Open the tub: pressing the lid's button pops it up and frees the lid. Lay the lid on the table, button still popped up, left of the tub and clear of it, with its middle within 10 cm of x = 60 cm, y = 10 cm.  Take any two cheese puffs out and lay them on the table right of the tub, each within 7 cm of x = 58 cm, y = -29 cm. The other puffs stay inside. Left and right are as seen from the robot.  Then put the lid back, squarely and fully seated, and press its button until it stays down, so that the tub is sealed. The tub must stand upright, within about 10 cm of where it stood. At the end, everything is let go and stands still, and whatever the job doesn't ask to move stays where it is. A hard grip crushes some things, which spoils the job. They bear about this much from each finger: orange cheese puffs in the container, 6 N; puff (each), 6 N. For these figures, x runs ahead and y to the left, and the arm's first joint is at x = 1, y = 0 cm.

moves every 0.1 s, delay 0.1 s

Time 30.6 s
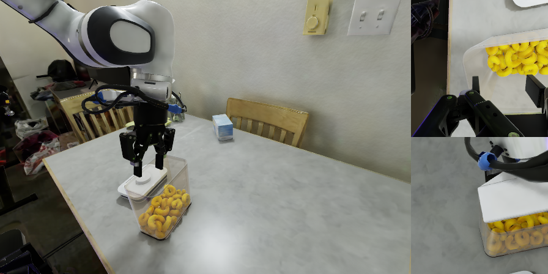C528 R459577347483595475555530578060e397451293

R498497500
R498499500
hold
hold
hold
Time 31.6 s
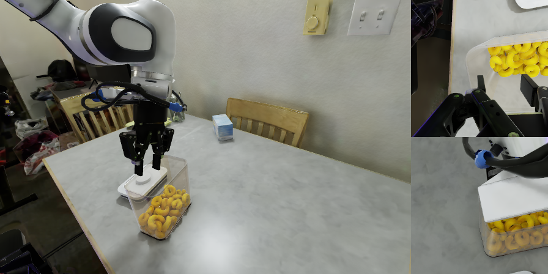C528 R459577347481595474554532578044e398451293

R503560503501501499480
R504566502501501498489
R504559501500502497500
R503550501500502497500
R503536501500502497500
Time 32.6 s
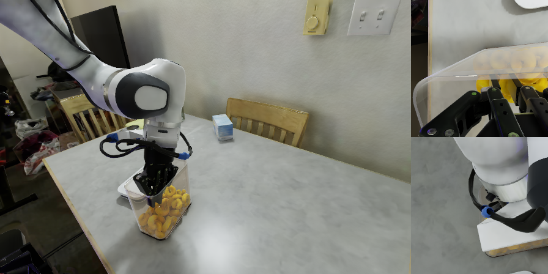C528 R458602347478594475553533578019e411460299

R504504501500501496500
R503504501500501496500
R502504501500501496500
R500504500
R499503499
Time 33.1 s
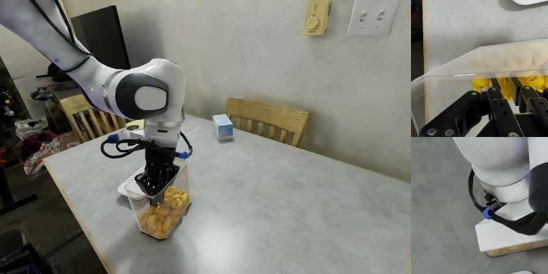C528 R459603348481595475554531578019e411460299

hold
hold
hold
hold
hold
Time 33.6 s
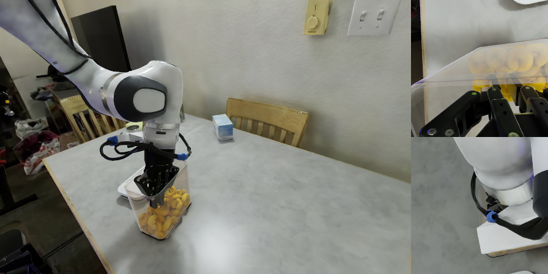C528 R459604347482595475555531578019e411460300

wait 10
R500502500
R499505500
R499506500
R499509500
R499511499
R499512499
R499514499
R499516499
R499515498
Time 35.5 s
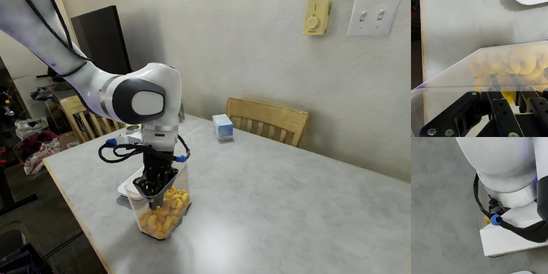C528 R458605347482595475554531578019e411461300

R500513499
R501511499
R501508500
R502508500
R501507501
R501507500
R501507501
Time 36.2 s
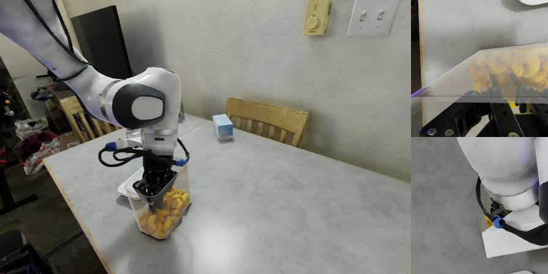C528 R458607346482595475554531578019e411461300

R501506501
R501504501
R502501502
R502499502
R502499502
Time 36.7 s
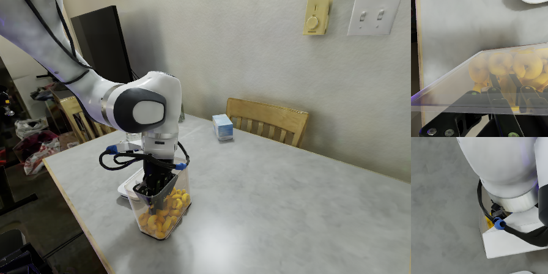C528 R458609346482595475555531578019e412462301

R502499502
R501499502
hold
hold
hold
hold
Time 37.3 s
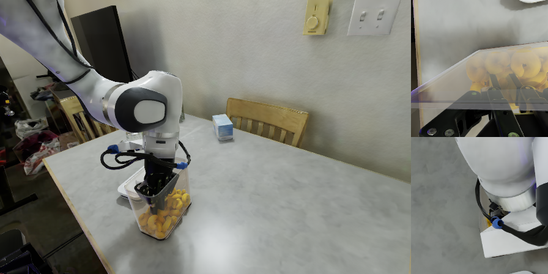C528 R458609347482595475555530578019e413462301

hold
R499499500500500501493
R499499499500500501493
R499499499500500501494
hold
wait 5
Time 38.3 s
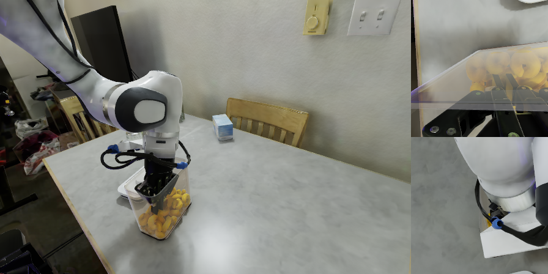C528 R458609347482595475555531578012e413462301

hold
R499495500
R499491500
R499485500
R498479500
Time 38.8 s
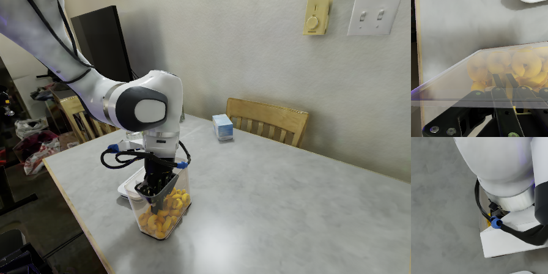C528 R458608346482595475555531578012e412462300

R497462499
R496448498
R496432498
R497422498
R498426498
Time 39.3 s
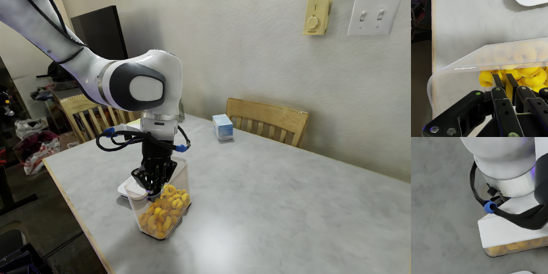C528 R458595347481595474555532577012e407457298

R498434498
R498453498
R497469498
R497484498
R498493498
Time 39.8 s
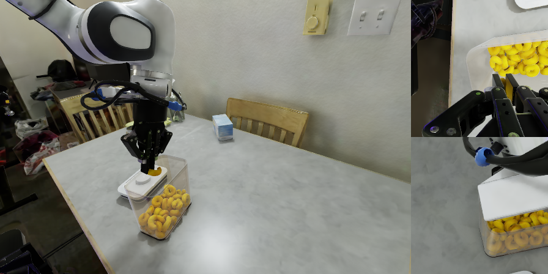C528 R459575347482595475555531578012e397451292

R498497498
R498498498
R498498499
R498498499
R498498499
R499498499
R499498499
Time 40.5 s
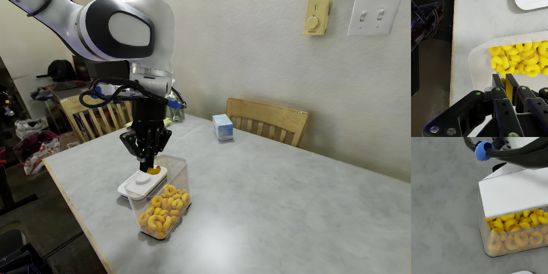C528 R458574347481595475555531578012e396450292

R499499498
R498499498
R498500498
R498501498
hold
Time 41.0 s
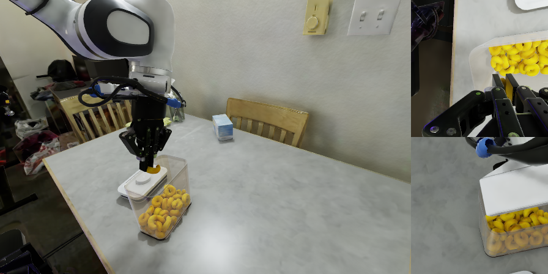C528 R458574347481595475555531578012e396450292

hold
hold
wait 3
R507500498501499499500
R513501496502499498500
R530501488505497496500
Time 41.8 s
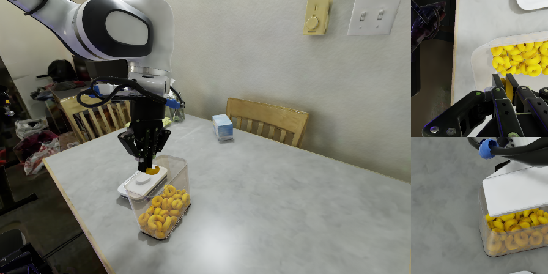C528 R458574346481595475554531578012e395450291

R546503482508496494500
R564507473511494492500
R575511466513492491500
R579521464515490489500
R579531466516489489500
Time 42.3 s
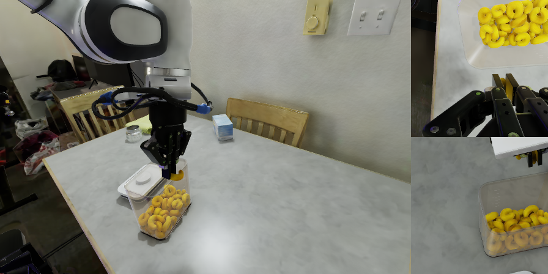C528 R476574338489598486551517584012e398450288

R572548472513492492500
R566560476509494494500
R556572484505496497500
R550579491503497499500
R542576497
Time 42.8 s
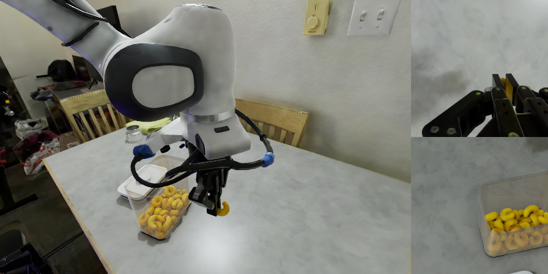C528 R498589324499600499546501589012e410456285

R536571500
R529558502e540540516
R524547502e531534515
R519535503
R515528506
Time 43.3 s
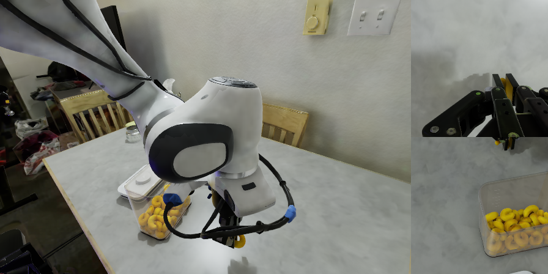C528 R506610322498600501545500589012e425467287

R512520507
R511515506
R510511505
R510509504
R508509503
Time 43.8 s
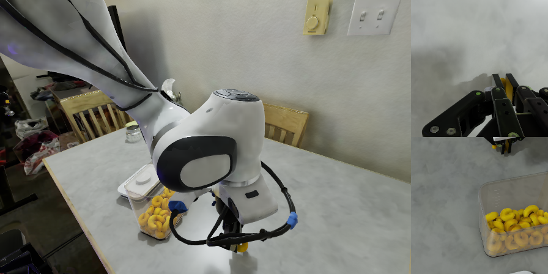C528 R507614322498600500545500589012e427471289

R506507502
R503505501
R501501500
hold
R499497499
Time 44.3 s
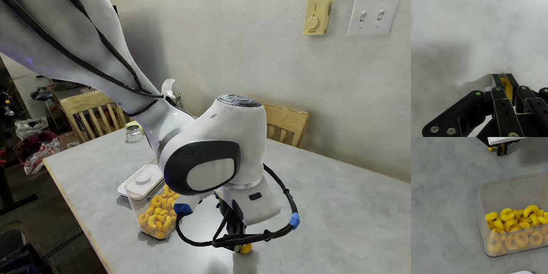C528 R509616323499600500544500590012e429473290

R499498499
R498498499
R498498499
R498498499
R498498499
R498498499
R498498499
R498498499
R498498499
R498498499
R498499498
R498499498
R497500498
R497500499
R498500499
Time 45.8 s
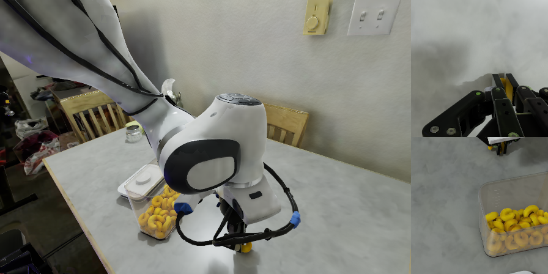C528 R509616323500600500544500590012e429473290

hold
hold
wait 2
R500494500500501500509
R500487500500501500509
R500468500500501500507
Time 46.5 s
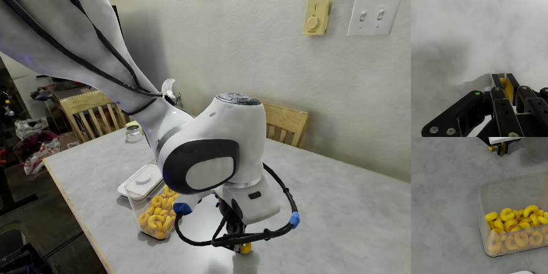C528 R509615323500600500544500590017e428472290

R499452500
R496432501
R493417502
R483413508501501501500
R473415515501501500500
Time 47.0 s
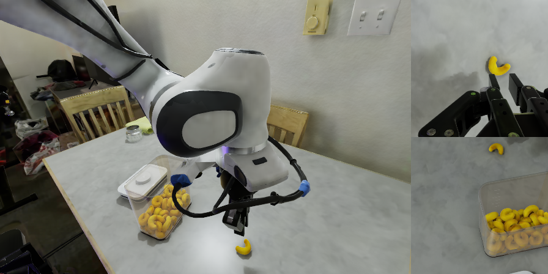C528 R511596323501600499544501590021e420463288

R456435527502501496500
R442455537503501492500
R428479546504502489500
R423494551504502486500
R425502548503501486500
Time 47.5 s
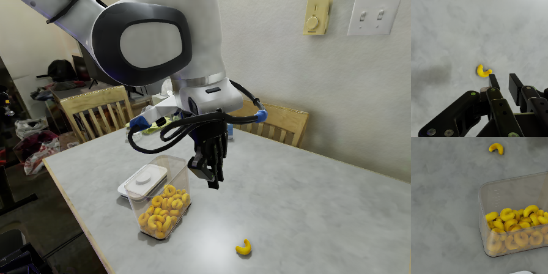C528 R497575334509600500543496590021e401451286

R429503545503501486500
R442501537503502488500
R454499532504502489500
R469497523504502492500
R480497517504502494500
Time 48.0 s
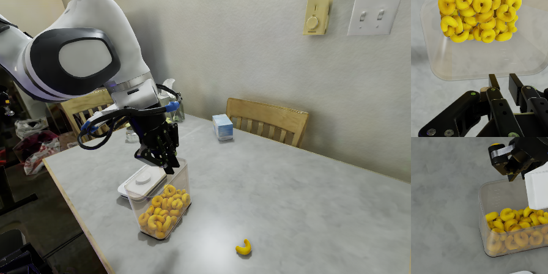C528 R473577349524597501541489590021e387446286

R491497512503502496500
R498497509503501497500
R501497508503501498500
R502498508503501499500
R502498508
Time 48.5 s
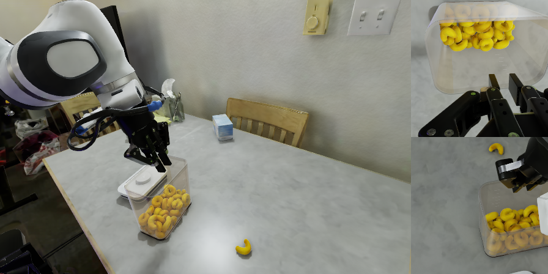C528 R469576351528596502541486590021e384445285

R502498508
R502498507
R501499505
R500500504
R501500503
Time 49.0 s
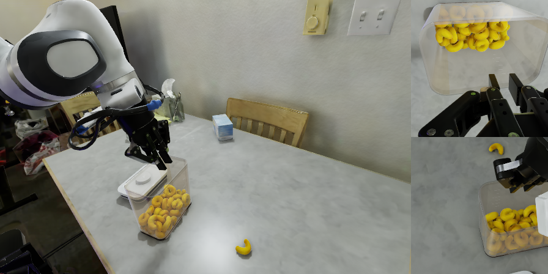C528 R469576352529596504542484589021e384445285

hold
hold
hold
hold
hold
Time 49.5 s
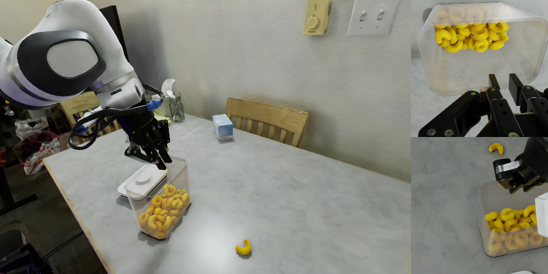C528 R469576353529596504542484589021e384445285

hold
hold
hold
hold
hold
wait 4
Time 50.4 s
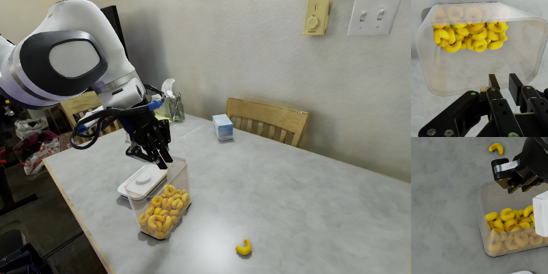C528 R469576353529596504542484589021e384445286

hold
hold
R499506499500500500515
R500513500500500500515
R501531500500499500513
R503548502
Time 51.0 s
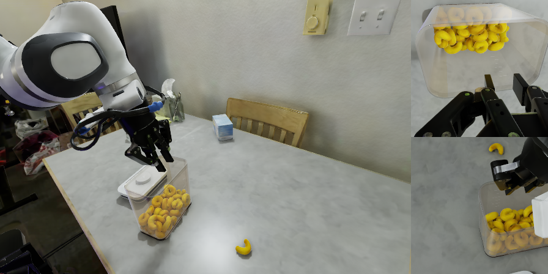C528 R469577353528596504542484589033e386446286

R505559502
R507564503
R505556503
R504547503
R502534503
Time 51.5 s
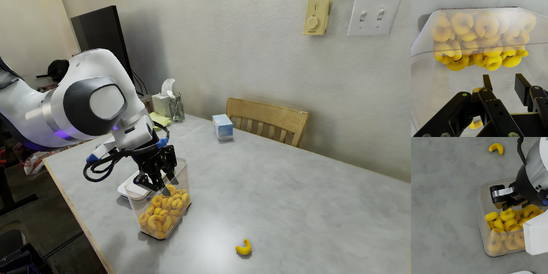C528 R470597351528596503542485590035e399452292

R500523503
R500512504
R499505504
R499500504
R499499504
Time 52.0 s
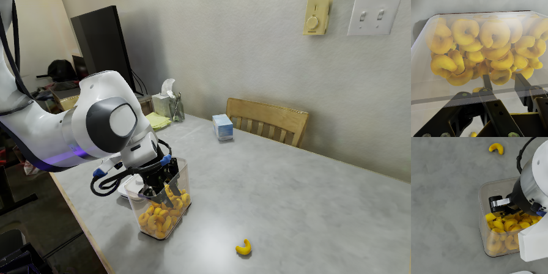C528 R470604351527596503542486590035e405456297

R499499503
R499499503
R499499502
hold
hold
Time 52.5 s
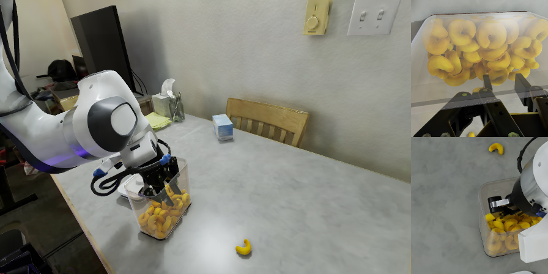C528 R470604352528596504541484590035e405456297

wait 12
R500502499
R501504500
R502505501
R503507502
R504508502
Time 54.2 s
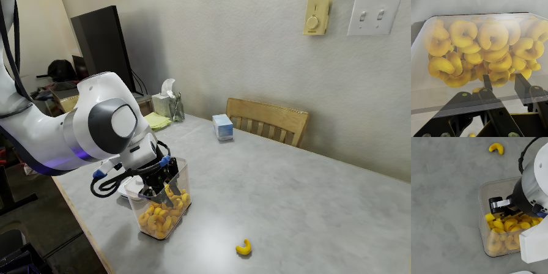C528 R470605352528596504541484590035e406456297

R505509503
R506509504
R507509505
R507510505
R507508506
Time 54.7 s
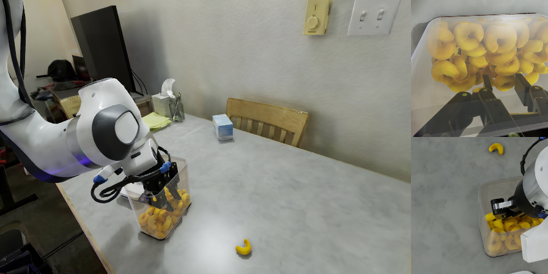C528 R470608351527596504542484590035e407458298

R506506506
R506503506
R506502506
R506501506
R506501506
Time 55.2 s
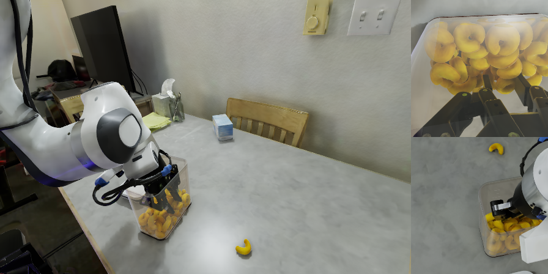C528 R470609351528596504542484589035e409459299

R505501505
R503501503
R502501502
hold
hold
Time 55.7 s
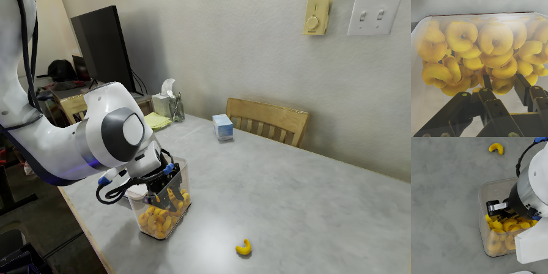C528 R471610352528596505541483590035e409459300

hold
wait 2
R499500499499500500492
R499500499499500500492
R499500499499500500493
hold
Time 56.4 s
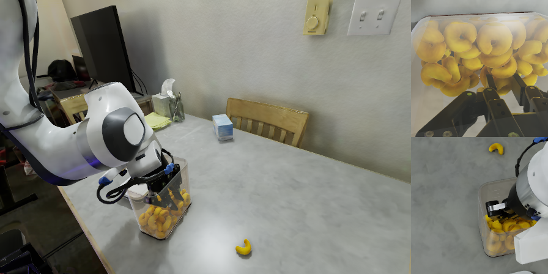C528 R472610353528596505541483590027e409460300

hold
hold
hold
hold
hold
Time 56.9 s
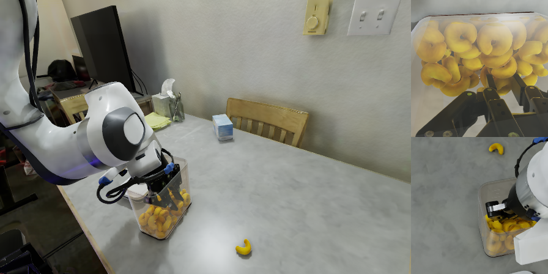C528 R471610352529596504541484590027e409459300

hold
R499495499
R499491499
R498484499
R498477499
R495460498
R491445497
R489429495
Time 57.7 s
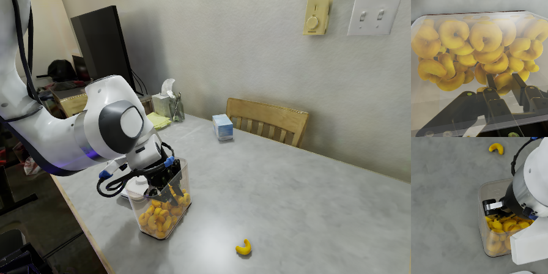C528 R472605354529596503542484589027e406457298

R489418492
R491421490
R492430488
R493449487
R493465488
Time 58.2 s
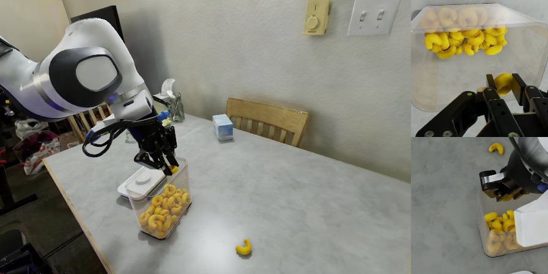C528 R471580356529596504542484589027e391448289

R494481489
R495491490
R496496491
R497497492
R498496493
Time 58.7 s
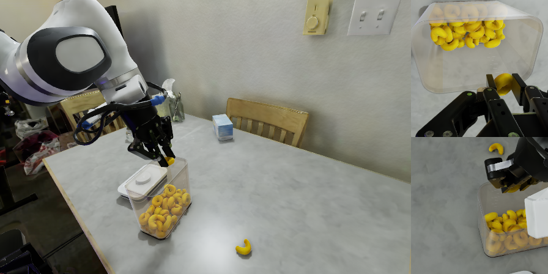C528 R470575355529596503542485590027e385446286

R498495494
R498495494
R498496496
R498497498
hold
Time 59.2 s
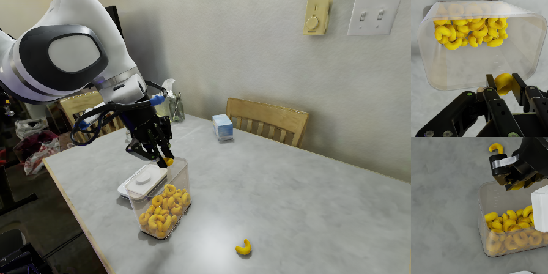C528 R470574353528596503541485590027e383445285

hold
R501501502
R502501502
R502501502
R502501502
R502501502
R502501502
R502501502
R502501502
R502501502
R502501502
R501502501
R501502501
R501501501
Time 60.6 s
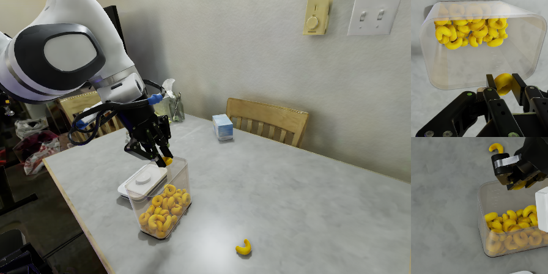C528 R469573353529596504541484590027e382445285

hold
hold
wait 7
R506501497500500501500
R512501495499500502500
R529501489499500506500
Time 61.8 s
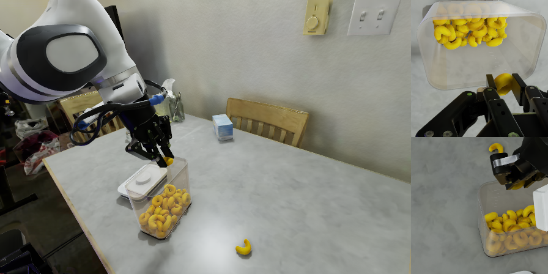C528 R470574353528596504541484590027e384445285

R544502484498500509500
R561506477497500513500
R573510473496500515500
R578521474496499518500
R579531476496499520500
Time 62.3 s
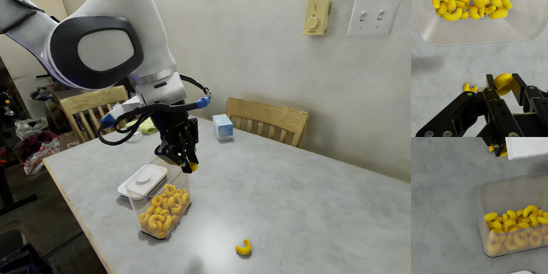C528 R488574344518598503544489589027e395449286

R574546481497499517500
R570557485498499514500
R558568489499499509500
R548574492499499506500
R535569496499499504500
